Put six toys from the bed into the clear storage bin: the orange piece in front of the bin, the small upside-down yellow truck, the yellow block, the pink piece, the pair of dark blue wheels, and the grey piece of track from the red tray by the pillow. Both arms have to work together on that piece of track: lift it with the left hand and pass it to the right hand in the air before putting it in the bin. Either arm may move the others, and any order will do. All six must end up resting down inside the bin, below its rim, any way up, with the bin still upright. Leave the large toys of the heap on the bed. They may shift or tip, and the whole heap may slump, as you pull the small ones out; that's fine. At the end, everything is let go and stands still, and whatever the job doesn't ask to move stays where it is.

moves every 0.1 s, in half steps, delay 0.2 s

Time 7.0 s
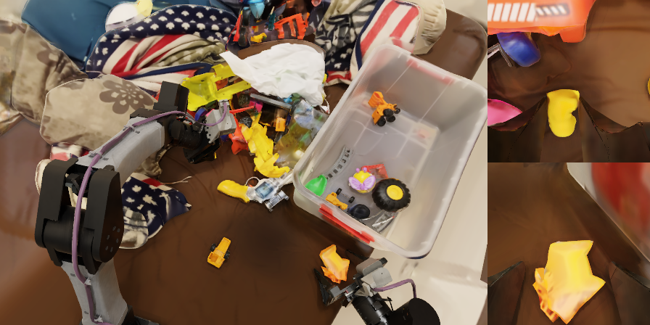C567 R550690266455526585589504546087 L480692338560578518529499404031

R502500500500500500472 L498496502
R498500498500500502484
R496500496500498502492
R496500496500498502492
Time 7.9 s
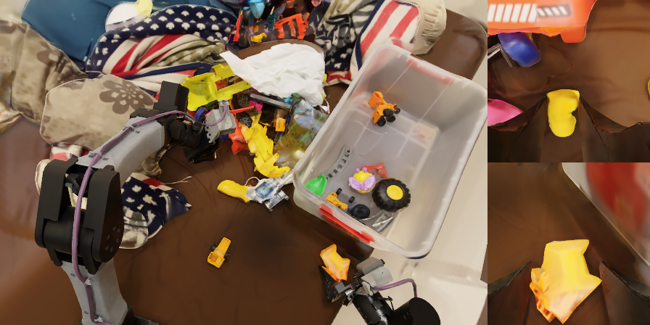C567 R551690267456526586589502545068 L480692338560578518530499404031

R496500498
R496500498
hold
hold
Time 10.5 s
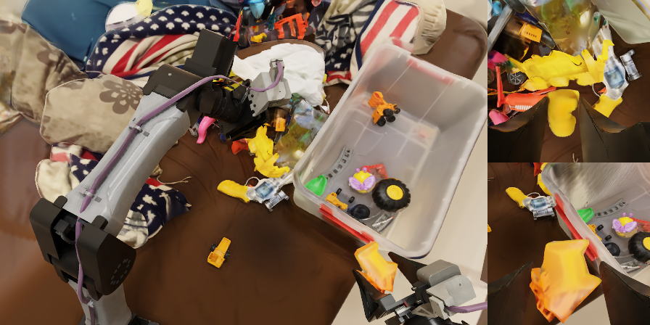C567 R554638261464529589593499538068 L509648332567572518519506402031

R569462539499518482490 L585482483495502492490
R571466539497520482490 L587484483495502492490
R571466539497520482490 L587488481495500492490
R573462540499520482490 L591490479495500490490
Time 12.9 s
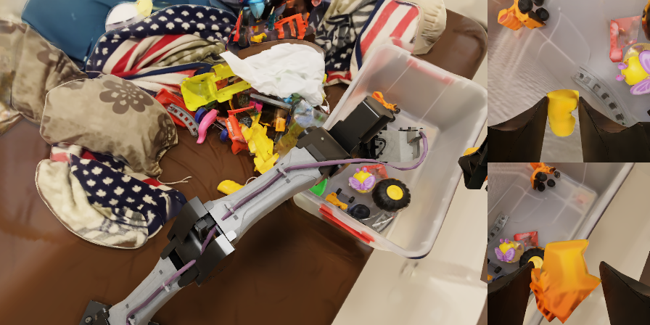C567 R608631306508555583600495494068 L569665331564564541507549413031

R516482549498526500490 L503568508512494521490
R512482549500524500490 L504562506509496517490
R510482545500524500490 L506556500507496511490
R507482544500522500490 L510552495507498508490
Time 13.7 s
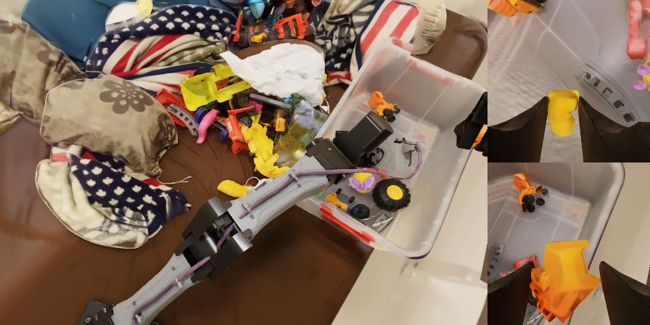C567 R611633322519560578597500476068 L569676336556566551505558419031

R504482528502516498490 L505552482499500508490
R504480528502516498490 L502546480497500508490
R502480520504512496490 L505538482499500508490
R500480520504512496490 L505538482499500508490
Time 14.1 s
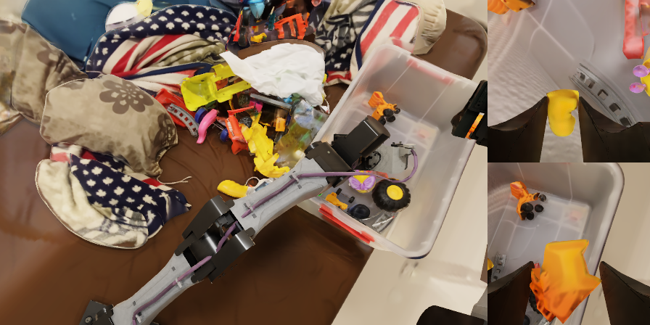C567 R611633326523561576595502470068 L569680336555566551504559419031

R500480520504512496490 L505538482499500508490
R500482522504512496490 L505538482496500506514
R498486522502510498490 L503538484496500506511
R497484516502508496490 L499534490496498506508
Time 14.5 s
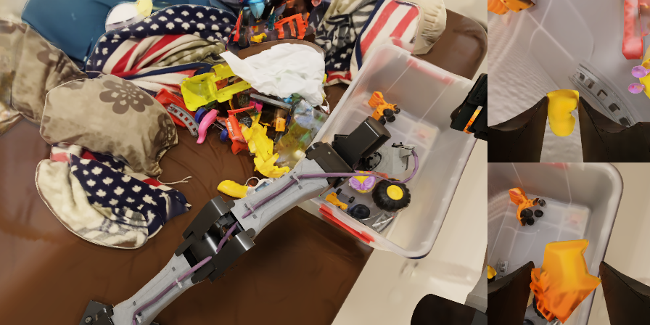C567 R611633329525561575594503466068 L569680336555566551504559419032

R499480512504508494490 L496524496
R498478506504506494490 L496510500
R498476506504506494490
R498478506504504494490 L500494500
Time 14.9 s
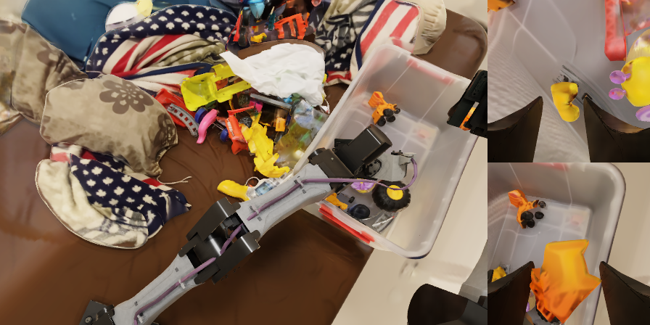C567 R611634331526562574593504464068 L569685334553569550502558419042

R498480506504504494490 L500494500
R498488504 L500494500
R498490504 L500494500
R500490502 L500494500
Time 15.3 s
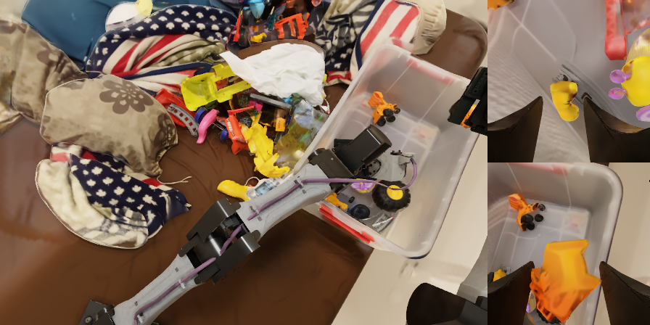C567 R611632331528561574593503463068 L569685334552569550502558419042

R502492502 L500494500
L500494500
L500496500
L500494500
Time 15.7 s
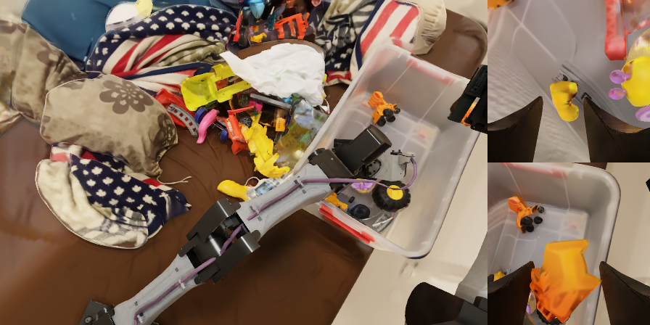C567 R611631331530560574592501462068 L569685334552569550502558419042

L500496500
L500496500
L500496500
L500496500
L500496500
L500496500
L500496500
L500496500
L500496500
L500496500
L500496502
L500496500
L500470500
L500444500
L500412496504502494500
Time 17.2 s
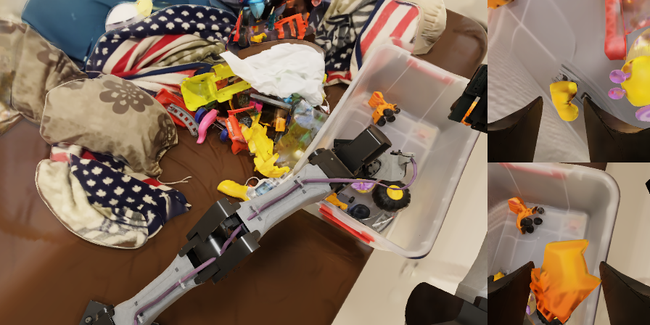C567 R611631332530560574592501462068 L569685334552569550502558418042

L506384498511504485500
L497374490511504485500
L497392490509504487500
R500508504500504500490 L493398489507506483500
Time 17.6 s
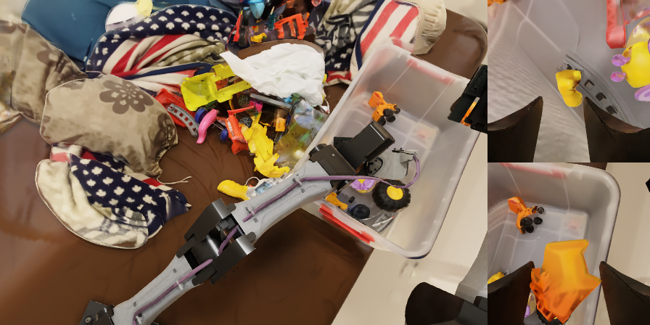C567 R611631332530560574592501462068 L567678332551570549501557418042

R503518508500508500490 L483414483503506484500
R501524510500510502490 L479410482500508480500
R498512506500510500490 L487420487503508482500
R500510506502512500490 L479410494498504476500
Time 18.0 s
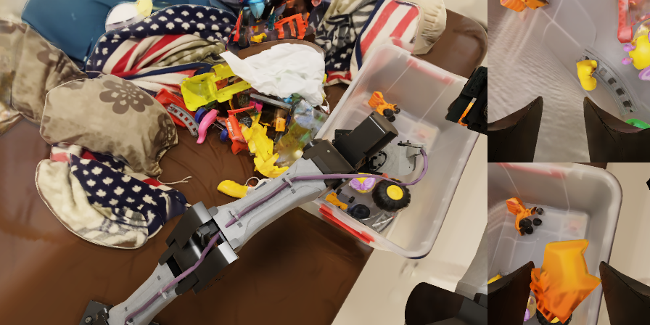C567 R612634333530560574592502460068 L565665330556566550503559419042

R503514510504516498490 L466412501492502473500
R503522510502518500490 L458414505486500471500
R501520510504522498490 L451410512482494469500
R503518516508524495490 L446412508479492468500
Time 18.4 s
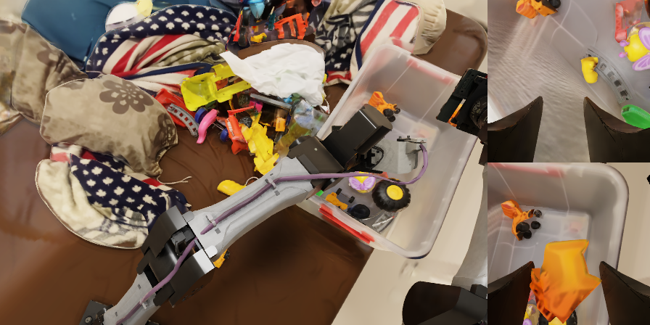C567 R612640336534561572590502456068 L561655327563562547507556418042

R503534512504526496490 L438428507474488472500
R505530512506528496490 L431442509470484474500
R507530511506530496490 L427456514470480478500
R509536511504532496490 L423466516471476482500
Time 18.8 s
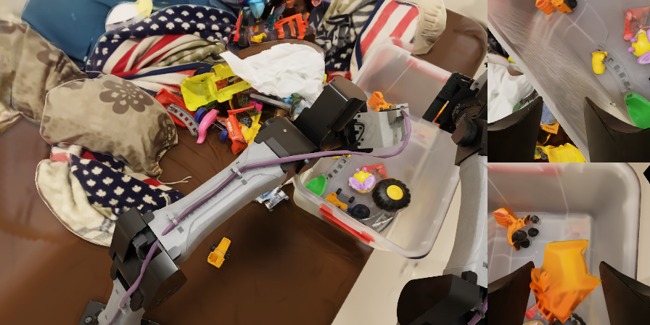C567 R611647340541558570585502448068 L551643329567558546519546413042

R511546511504532494490 L421476518473474486500
R511560513502530494490 L421484520475474488500
R511572509498530496490 L419492520479472492500
R511570507498528496490 L419500520481472493500
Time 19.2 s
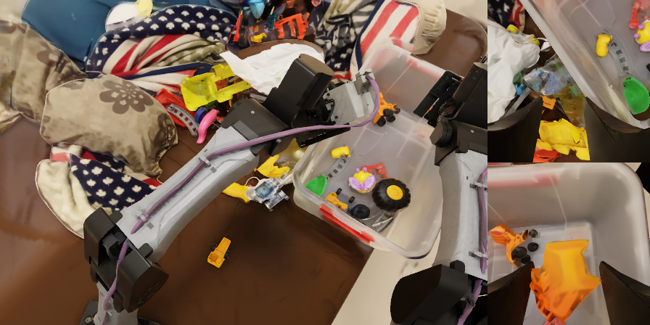C567 R611651343552553567578503438068 L539640333564561546534531411042

R511562507500528494490 L419504520483472493500
R511556507502526494490 L417506522486472495500
R510554505502524494490 L416510525486472495500
R508556503500524494490 L416510523488472497500
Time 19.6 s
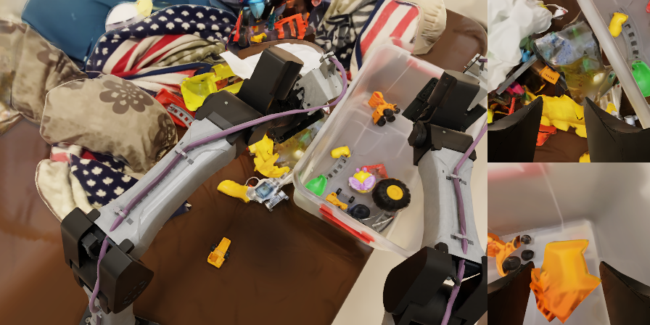C567 R612661346560551561570502429068 L526643336558565548547522414042

R508556501500522494490 L416514523490472497500
R508552503500520494490 L416514523492472497500
R508548501500518496490 L416514525494472496500
R508546501500518496490 L418512526496472496500
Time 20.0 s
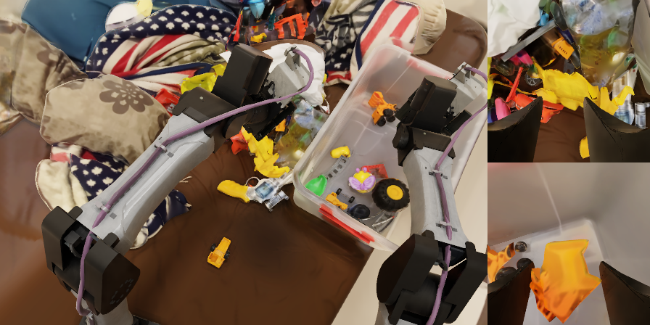C567 R613668349567548557564501423068 L513648339551570550558515420042

R508540501502516496490 L418512526496472496500
R506534504502514496490 L418512526496472496500
R504530502502512496490 L420512526496472494500
R504530502502512496490 L420514526498474494500
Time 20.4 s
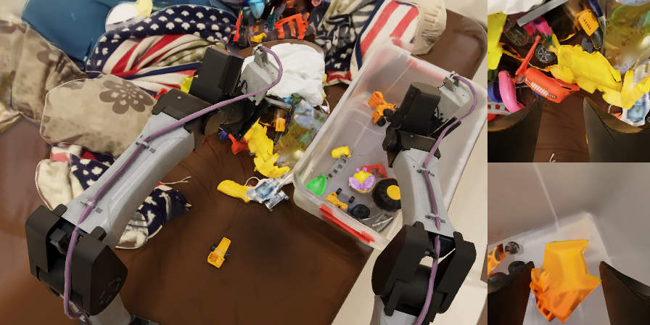C567 R613676349571547552559501419068 L500654342544573552569510428042

R504528502500510496490 L426514524498476494500
R504532500498508496490 L427514522498476496500
R504528500500506498490 L433514521500478496500
R504524500 L437514521500480496500
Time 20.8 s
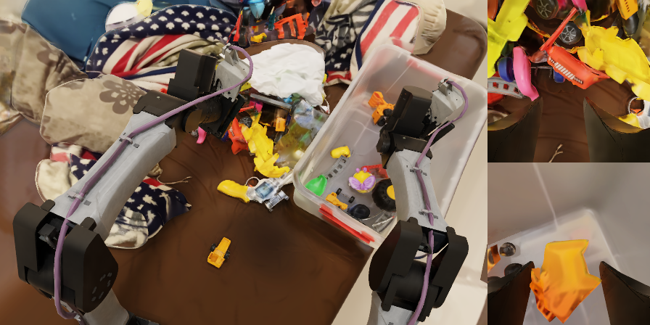C567 R613680350573546550556500417068 L488659345538575554578506438042

R502524496 L441514521500482496500
R502530494 L445514520502482496500
R501534492496504498490 L453518520502484496500
R502532494496504498490 L457522515500486496500
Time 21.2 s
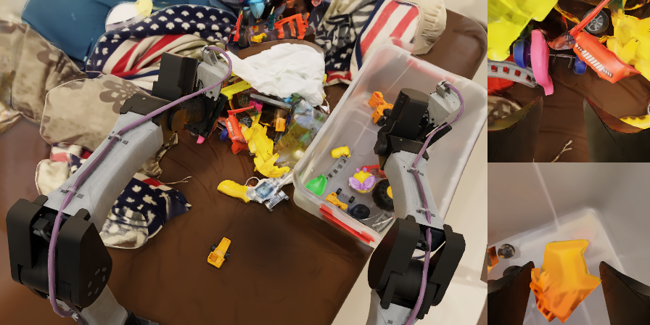C567 R613682350574545550556502417068 L478664347533576556584503446042

R502532494494504498490 L463524517500488496500
R502532494496504498490 L467528517500490496500
R502526494 L479522512498492498500
R502520494 L483526511498494498500
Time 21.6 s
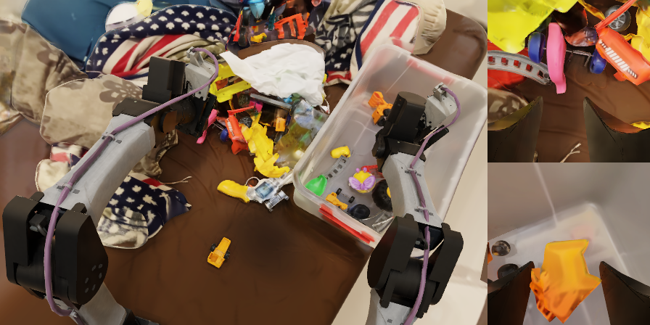C567 R613685350574545550556502417068 L473667349530576558587502451042

R502516494496504498490 L487532511
R502514494 L485534511
R502514496 L485538509494496500500
R502514494 L489538511494496498500
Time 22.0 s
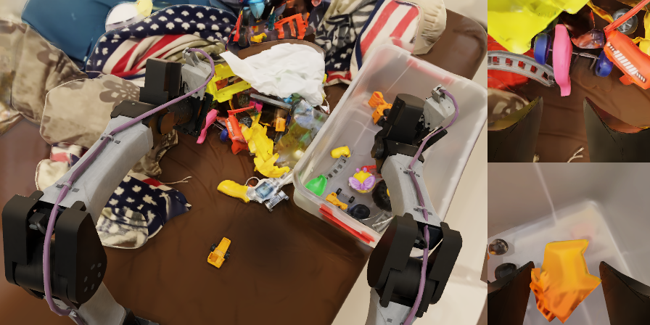C567 R613686350574545550555502417068 L471668350530575559588502453042

R500512496 L491538511
R500504498498502500515 L491538511
R500500500498500500515 L491540511
R500500500500500500513 L491538509
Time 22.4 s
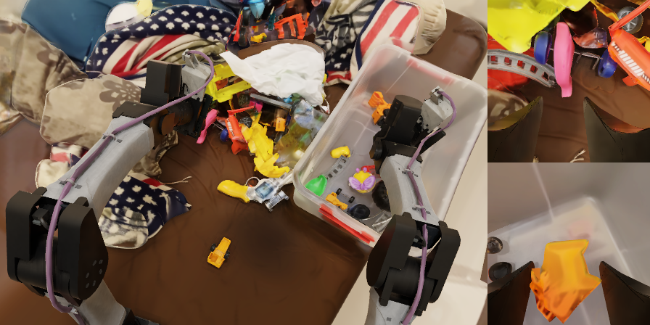C567 R614688350575545549554500416068 L471670350530575559589501454042

L490536507
R500496502 L490528507
R500496502 L490526507
R500496502 L490526507
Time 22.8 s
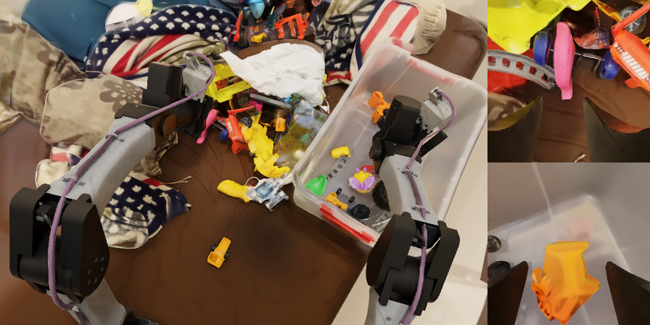C567 R614688349575545548554500416081 L471672351530575559589501454042

R500496502 L490526507
R500496502 L492522503
L498512500
R500496502
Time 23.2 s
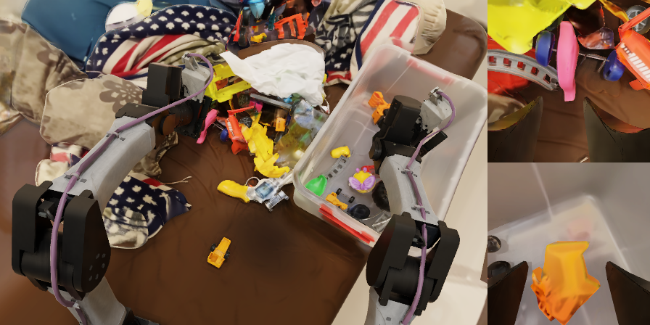C567 R614688349575545548554500416081 L470674351529576558589501455042

R500496502
hold
hold
hold
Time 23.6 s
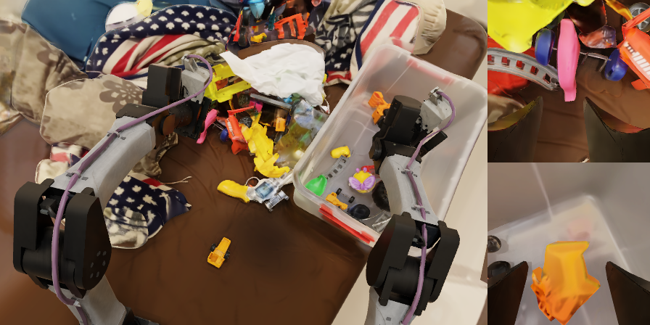C567 R614688349575545548554500416081 L470675351529576558589500455042

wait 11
R502488502 L502516500
R502474506 L504532500
R500458500 L506544498
R498446494 L506548498
R491432487498498500500 L508542499
R489400487502494500500 L508534499
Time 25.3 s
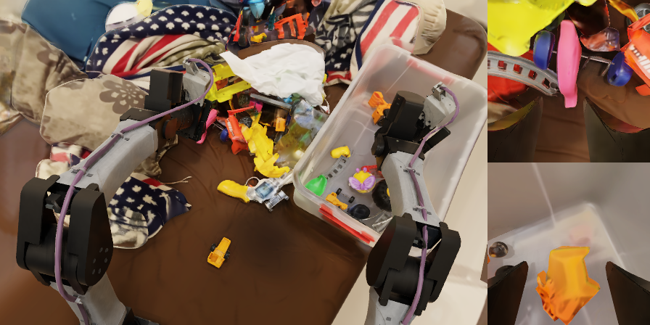C567 R614685350575546548554499416081 L470680352530575559589500455042

R487368489508488499500 L508530499
R487350489510482501500 L508526499
R486362481504476502500 L506524500
R490390473496472504500 L506524500
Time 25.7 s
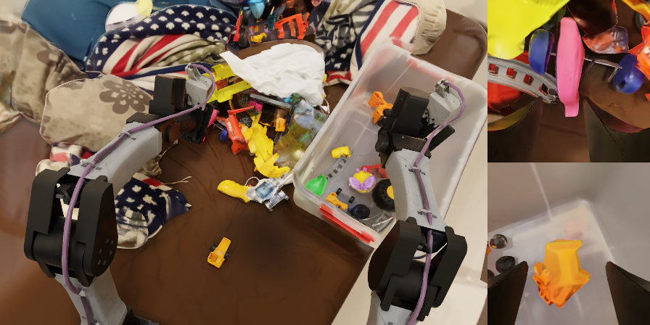C567 R612678348573548548556498417081 L470685353530576558589500455042

R494414468492470505493 L504518498
R499424466492468505493 L504512496
R507420461494468504491 L504506496
R509416459494468504495 L506502498
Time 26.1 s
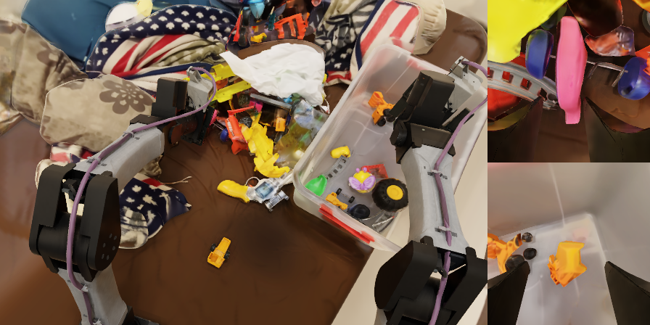C567 R608662346565550557566499425077 L471688354529576558589500455042

R507416461494466504494 L506502496
R505412465496466502500 L502502498
R506402469502466502500
R506390471506466502500
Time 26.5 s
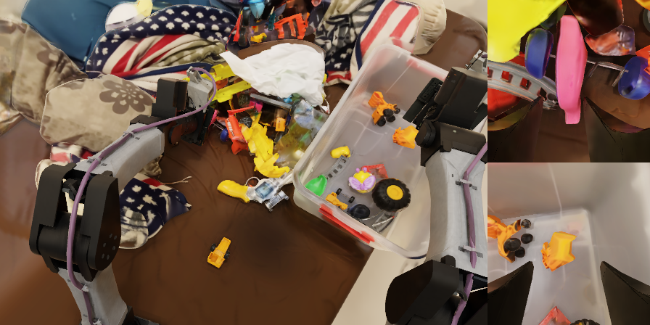C567 R609655341554557562576498435069 L471688354529576558589500455042

R504402478508474499500
R504406480508476499500 L500502498500500502470
R500420476506476500500 L502502498500500502470
R504424478506478500500 L502500500500500502483
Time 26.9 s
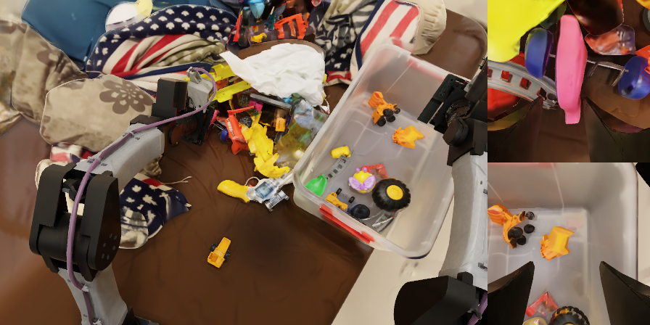C567 R610647337544560567584499445068 L470688354529576558589500455035

R506438479506484498500 L502500500500500502492
R507438481506484498500 L502500500500500500492
R504448480504486498500 L502500500500500500492
R509448481504486498500
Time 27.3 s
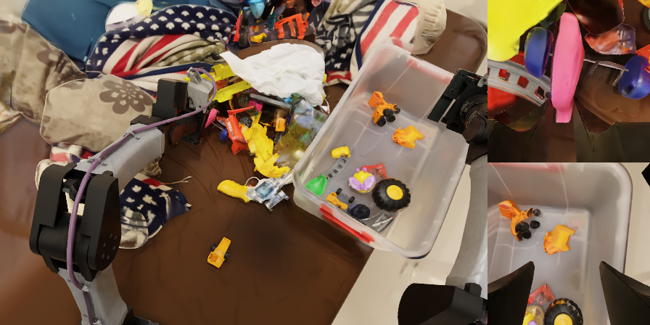C567 R609640336537561570588500453068 L470689354529576558589500455020

R511458481502488500500
R511468487504490500500
R511484491502490500500 L502500500500500500481
R511498487496490502500
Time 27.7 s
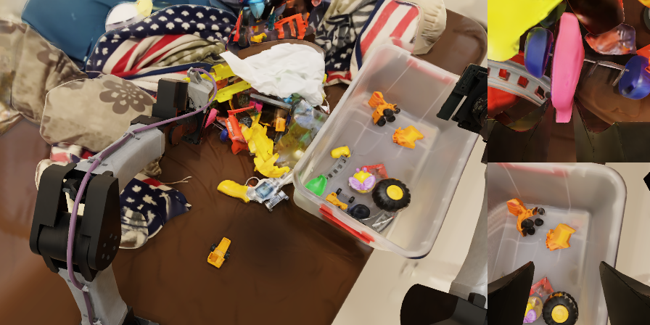C567 R609633334534559573590501457068 L470689354529576558589500455020

R511498489496490502500
R513500493498494500500
R512508495
R510512493
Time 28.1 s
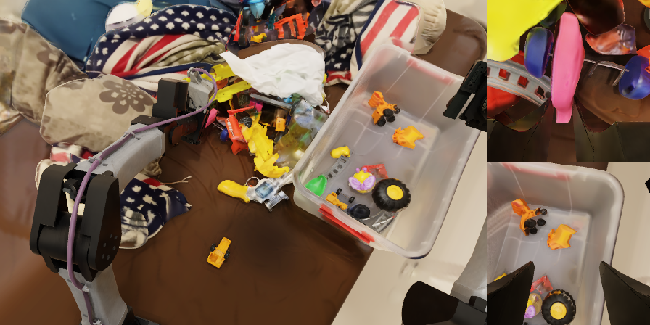C567 R609630333531559574592501460068 L470689354529576558590500455019

R510512493
R510512493
R510512495
R508512495
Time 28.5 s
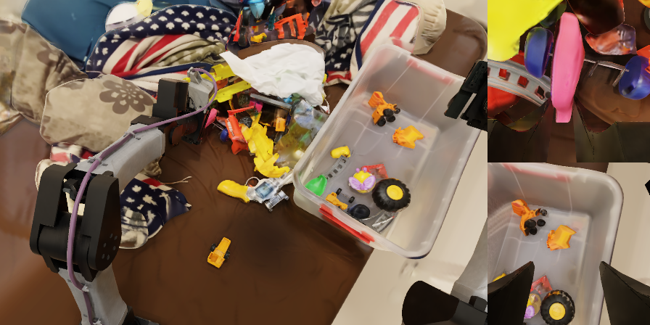C567 R609630333531559574592501461068 L470689354529576558590500456019

R502510498
R500506500
R498504500
R500504500
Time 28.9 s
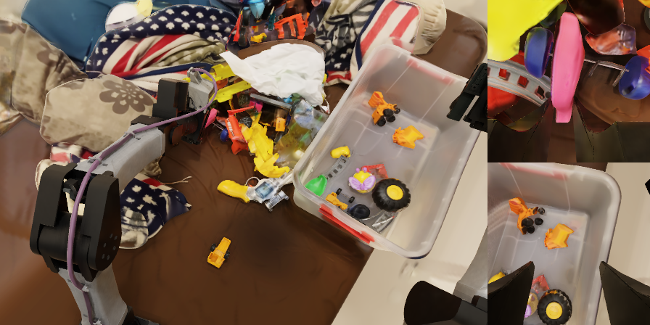C567 R611630332530560574592501462068 L470689354529576558590500456019

hold
hold
hold
hold
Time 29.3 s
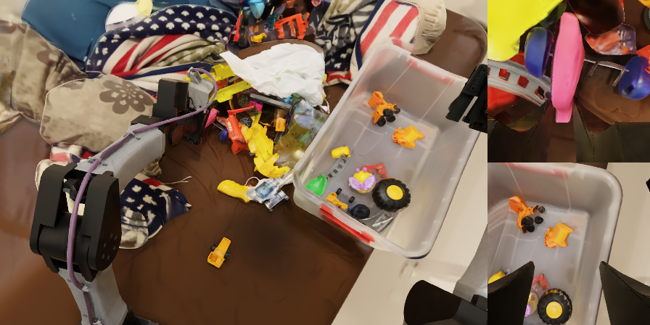C567 R610631332530561574592501462068 L470689354529576558590500456019

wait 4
R500496500
hold
hold
L500480494
L497462490
L495428482
L492392481
L513360487510500497490
L534334501520500494490
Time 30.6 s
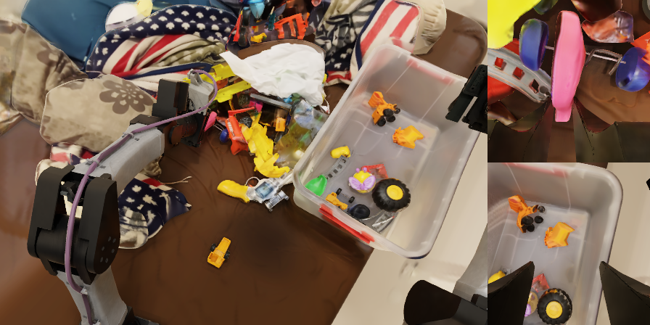C567 R610632332530561574592501462068 L470688349527580553590499455019

L535354513525500492490
L539370513523500492490
L541390505517498493490
R500494498 L554392500515498493490
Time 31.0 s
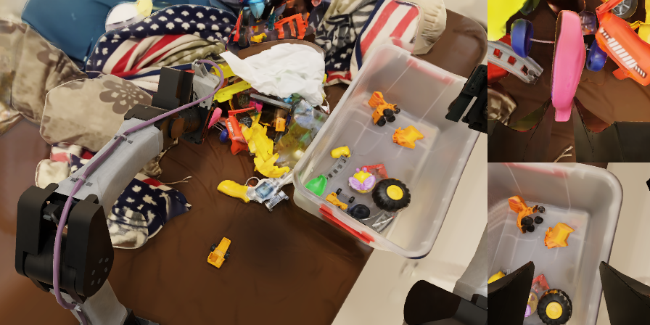C567 R611632332530561574592501462068 L475674346529580553588499453019

R500494498 L564384501519498490490
R500494498 L564380501519496490490
R500494498 L562382501519496490490
R500492498 L564384501519494490490
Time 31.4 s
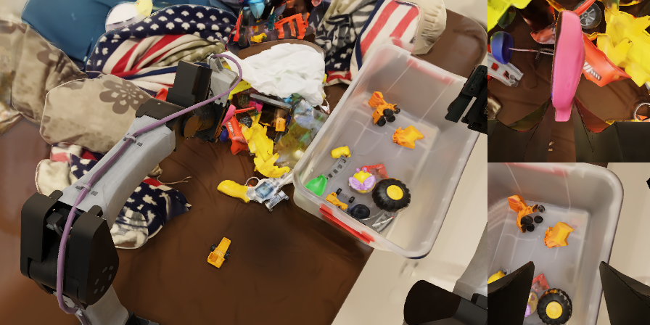C567 R610632332530561573592501462068 L485668343530579553587499451019

R500492498 L564390499517494489490
R500492498 L566398499517494489490
R500492498 L564410497515494489490
R500492498 L566420497511494491490
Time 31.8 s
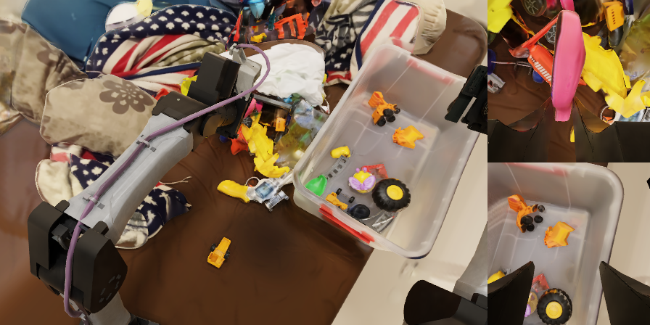C567 R610632332530561573592501462068 L497657341533576556587499450019

R500492498 L566430497509494491490
R500492498 L568438497509494491490
R500494498 L566442495509492491490
R500492498 L568440495509492491490
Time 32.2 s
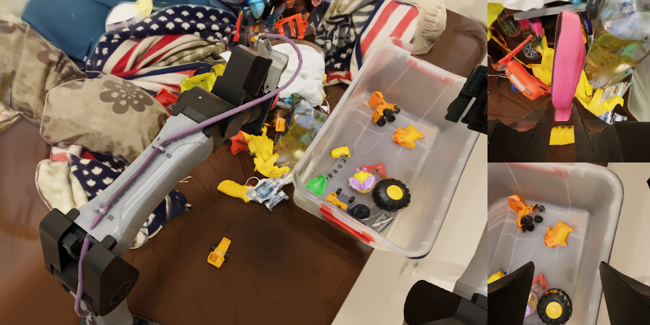C567 R610632332530561573592501462068 L510648338536573558586499449019

R500494498 L568440495509492489490
R500498500 L568442495509492489490
L568446493509492489490
L570450493511492489490
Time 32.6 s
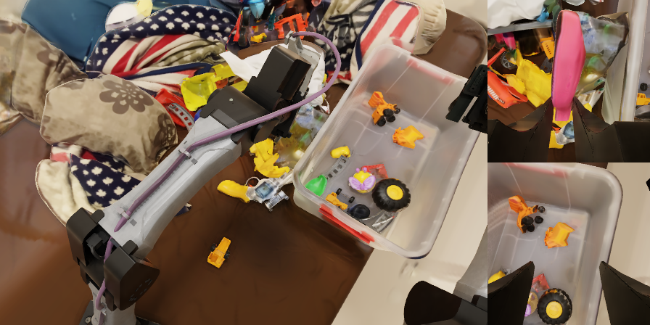C567 R610631332530561574592501462068 L523643335538571560586498449019

L570454493511492489490
L570460493513494489490
L570466493513494489490
L570476493513494489490
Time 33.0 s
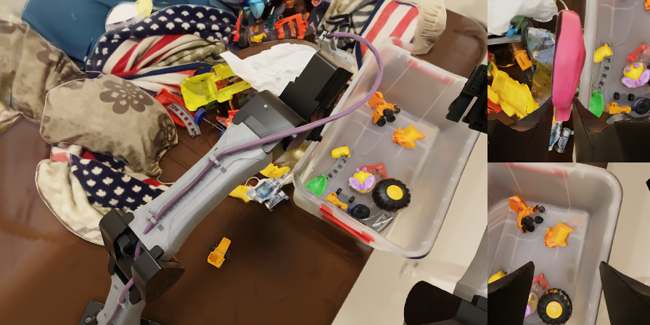C567 R610631332530561574592501462068 L537639332540568562586496449019

L570486495515494489490
L564502501515496493490
L561510505516496495490
L551522512516498499490
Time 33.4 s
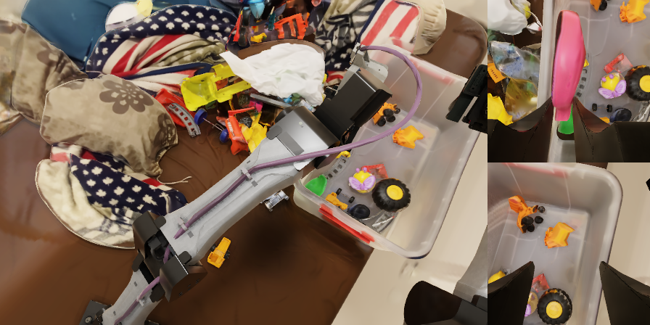C567 R610631332530561574592501462068 L550641328543563565585496447019

L545528515516498501490
R500504502 L537536517514502503490
R500504502 L533548517511504507490
R500506502 L528560520507506510490
